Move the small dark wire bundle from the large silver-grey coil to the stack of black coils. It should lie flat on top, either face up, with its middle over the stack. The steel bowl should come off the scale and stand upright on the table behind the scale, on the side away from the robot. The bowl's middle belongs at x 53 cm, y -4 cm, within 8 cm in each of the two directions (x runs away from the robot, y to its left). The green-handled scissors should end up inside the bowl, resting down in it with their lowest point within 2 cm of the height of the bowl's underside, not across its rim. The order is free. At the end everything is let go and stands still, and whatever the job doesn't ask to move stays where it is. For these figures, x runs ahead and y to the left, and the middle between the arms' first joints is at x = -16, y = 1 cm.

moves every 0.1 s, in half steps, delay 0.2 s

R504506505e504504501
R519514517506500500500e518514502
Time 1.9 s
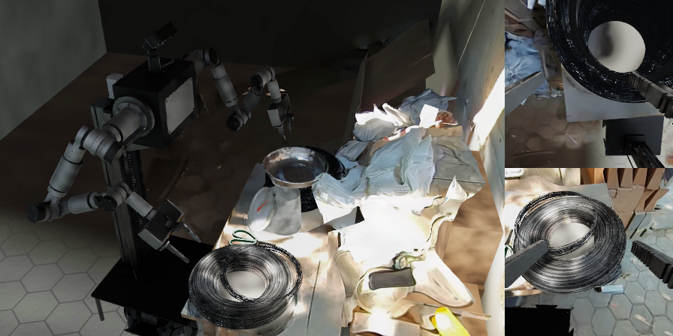C534 R453796563573565477467503405092e332772588 L542791739529595490466501406093e490776766

R535532536515500501500e538528505
R552546560520500501500e554538508
R566556580520498503500e569544509
R577558600518494504500e584546508
R585554616515490505500e596544507
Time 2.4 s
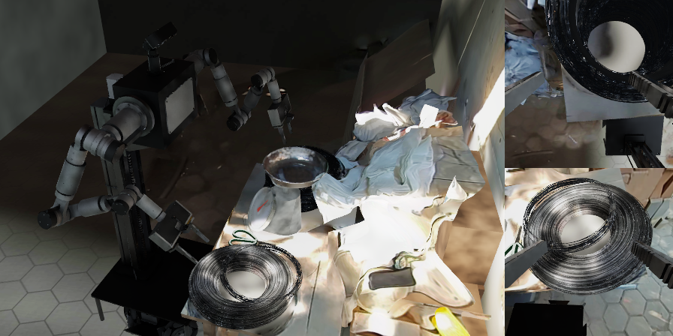C534 R460806574570569485468513406092e341777590 L542791739529595490466501406093e490776766

R586546626509486507500e606542506
R585536627502484506500e612534504
R582528619495484504500e613526501
R574518603488484502500e611516500
R567510584483486500500e604508498
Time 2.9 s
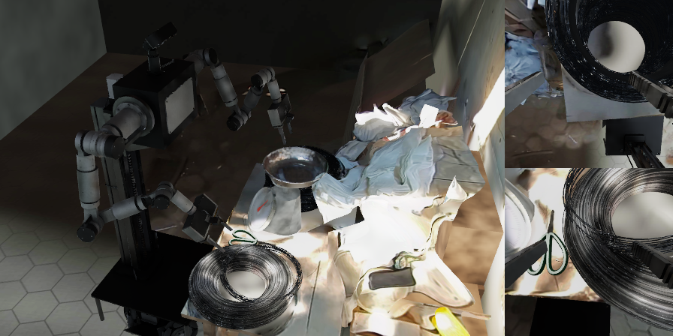C534 R478819603566575498475519405092e363787592 L542791739529595490466501406093e490776766

R557502564480488499500e593502498
R548496544480490497500e578498497
R537494527483494495500e556496497
R526494514490496495500e533496497
R513494506e512498498
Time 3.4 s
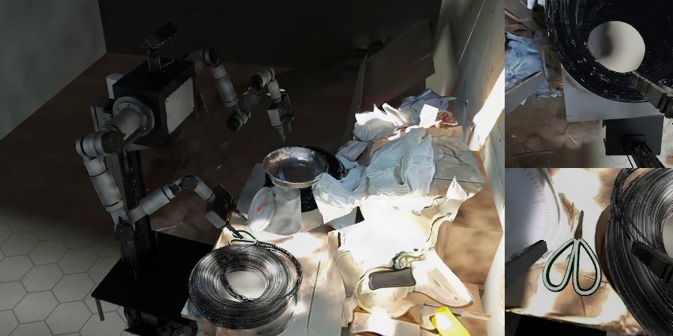C534 R494824624565576493487503401092e389789591 L542791739529595490466501406093e490776766

R506494500
R504496499
R504496499
R504496501
R504496501
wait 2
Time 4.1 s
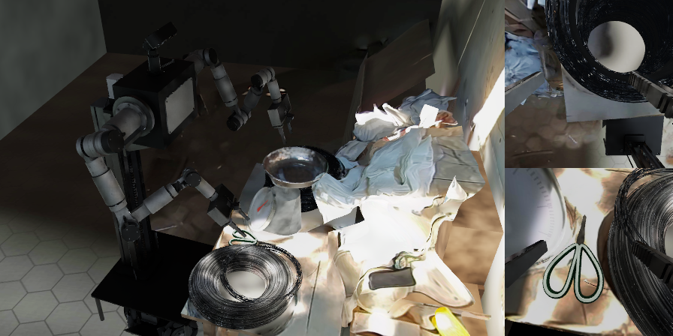C534 R496823625566575492488499401092e392789591 L542791739529595490466501406093e490776766

hold
R503504501500500500460
R504508501499500498460
R509516501501500496460
R513522502501498496460
R513524502499498498473
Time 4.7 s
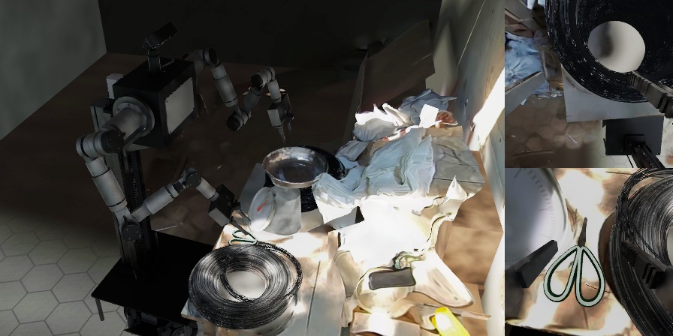C534 R497824625567574492488500401063e392789591 L542791739529595490466501406093e490776766

R513524502499500496486
R513522502501500496495
R515520501501498496500
R515520501
R513520502499498498500
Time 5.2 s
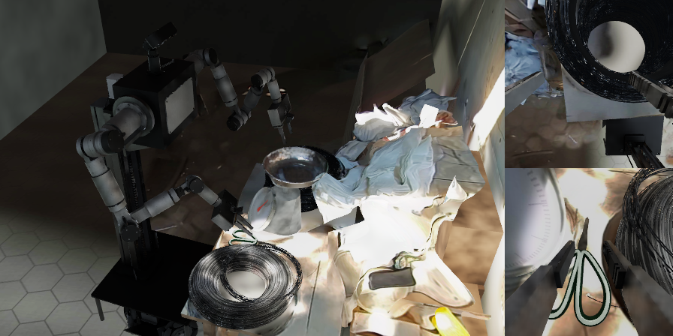C534 R501830626570571493489500401031e391789590 L542791739529595490466501406093e490776766

R513516502
R509510501499500498500
R509510501
R509512501
R509510501
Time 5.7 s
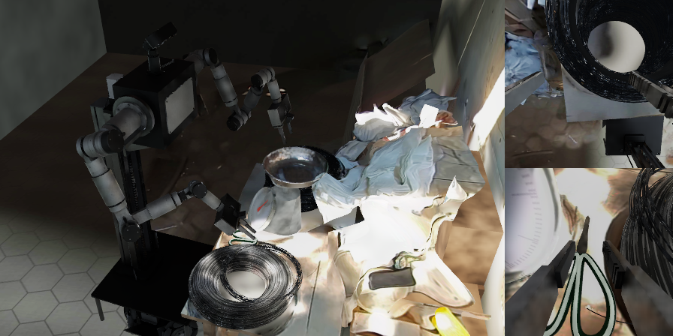C534 R504835626571570493490500400030e392789590 L542791739529595490466501406093e490776766

R509510501
R509510501
R506508500
R506506500
R506506500
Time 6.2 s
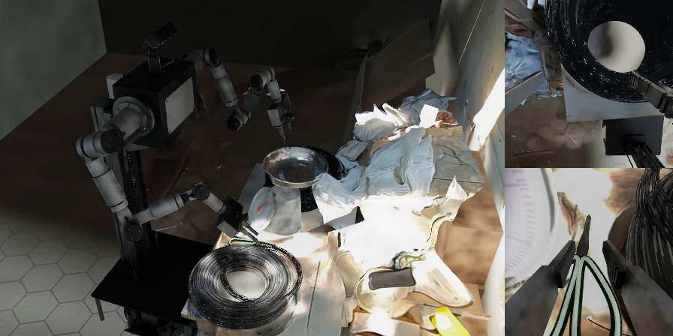C534 R506838626571570493490500400030e394789590 L542791739529595490466501406093e490776766

R505506502
R504506501
R504504501
R504504501
R504504501
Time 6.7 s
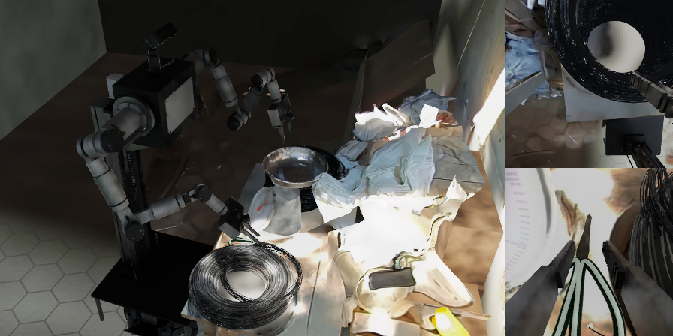C534 R507839626571570493490500400030e395789590 L542791739529595490466501406093e490776766

R504504501
R504504501
R504504501
R504504501
R503504501
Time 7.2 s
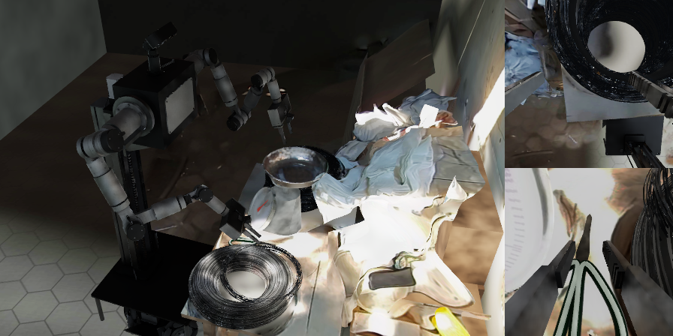C534 R508840626571570493490500400030e395788591 L542791739529595490466501406093e490776766

R504504501
R504504501
hold
hold
hold
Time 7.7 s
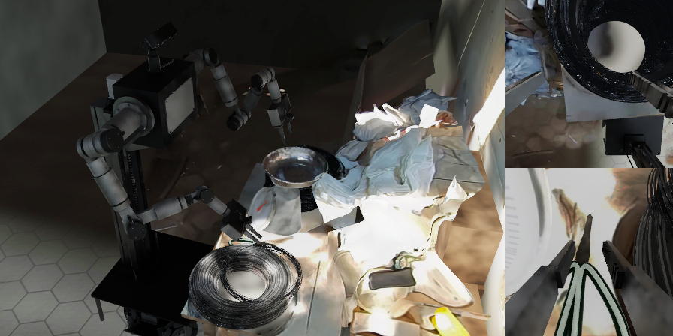C534 R509841626571570493490500400030e396788591 L542791739529595490466501406093e490776766

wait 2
R504508505
R508514510
R507514508
R503512503
R503512501
R503510501
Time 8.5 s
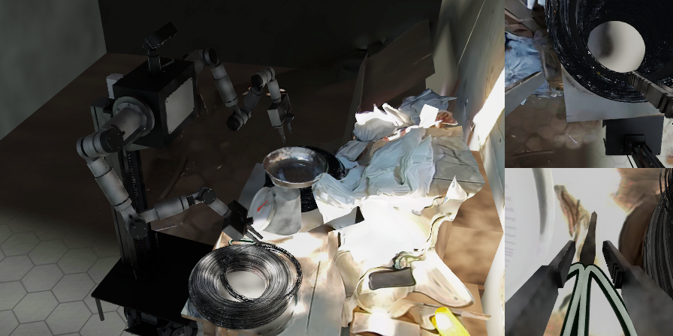C534 R510844627571570493490500400030e397788592 L542791739529595490466501406093e490776766

R500506500500500500470
R500502500500500500470
R500500500500500500481
R500500500500500500483
R500500500500500500483
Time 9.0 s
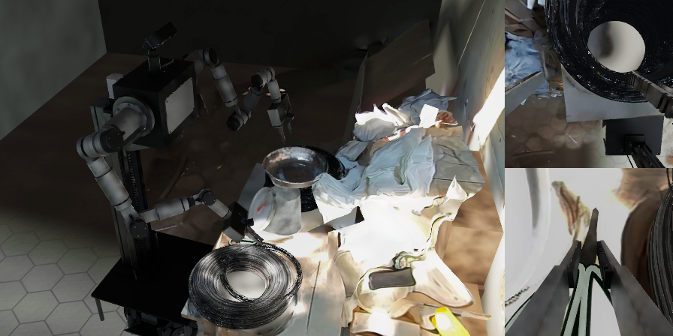C534 R511845627571570493490500401017e397788592 L542791739529595490466501406093e490776766

R500500500500500500483
R494490500
R487480500
R485476501
R485476501
R485478501
R485480501
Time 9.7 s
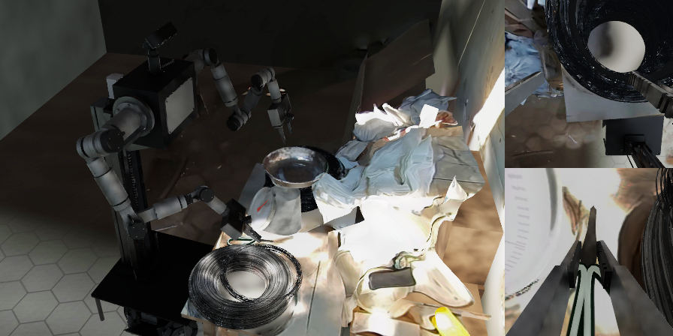C534 R508841628571570493490500400017e396788592 L542791739529595490466501406093e490776766

R484478502
R484478502
R483478500
R483478500
R482478502
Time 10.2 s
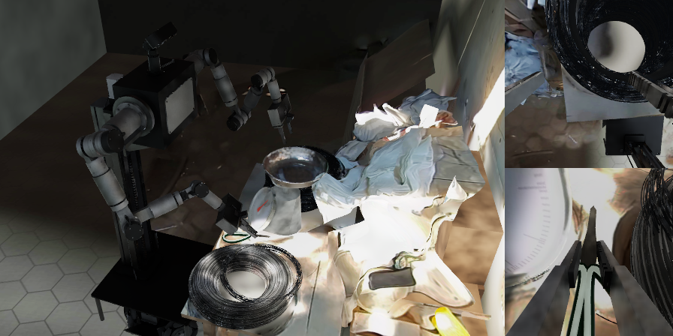C534 R504836628571570493490500400017e393789592 L542791739529595490466501406093e490776766

R485482501
R494490500
hold
hold
hold
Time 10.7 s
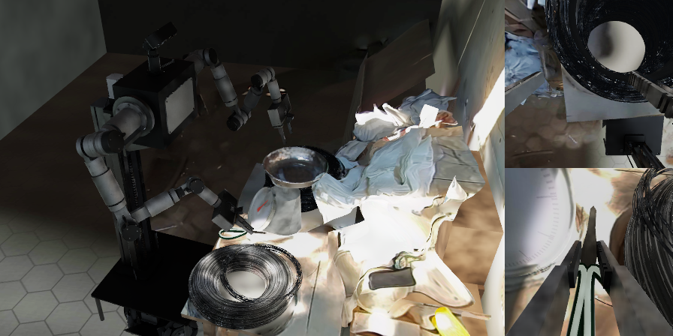C534 R501832629571570493490500400017e391789591 L542791739529595490466501406093e490776766

R495488498500498500490
R492478496
R492474496500496500490
R492472496
R492474495500496500490
R494474496
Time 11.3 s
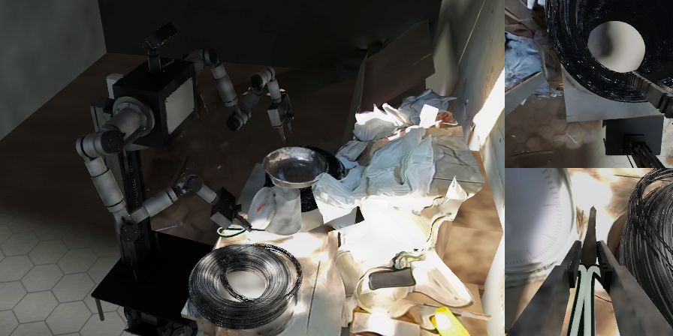C534 R499827628571570494492500400017e390789590 L542791739529595490466501406093e490776766

R492474495500496500490
R492472496
R494472496500496500490
R497472499500492500490
R499472498500492500490
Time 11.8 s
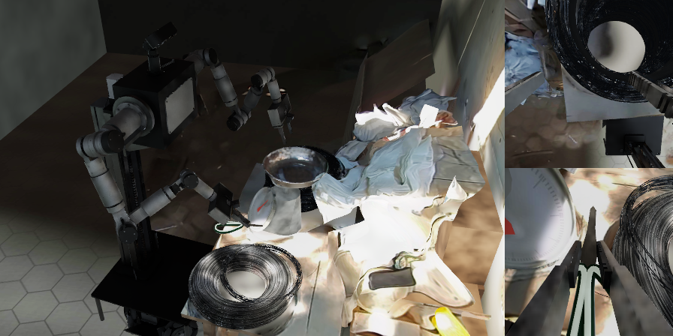C534 R497820627571570497496500400017e391789587 L542791739529595490466501406093e490776766

R499472498499494498490
R497472499501494497490
R497472499500492500490
R499472496500492500490
R499474498500494500490
